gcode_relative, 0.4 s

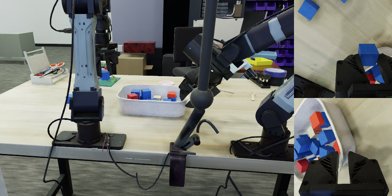R 193 -28 58, 62 32 -72, -40 -66 -64, 17. L 316 291 119, 0 0 -100, 65 -76 0, 30. Camera -547 22 349, 93 10 -36, 11 -99 0

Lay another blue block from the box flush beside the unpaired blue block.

T1 G91 G1 X0.0 Y0.0 Z0.0 A0.0 B0.0 C0.0 S15.8
T2 G91 G1 X-11.4 Y31.9 Z-4.6 A-0.1 B0.0 C15.7 S18.1
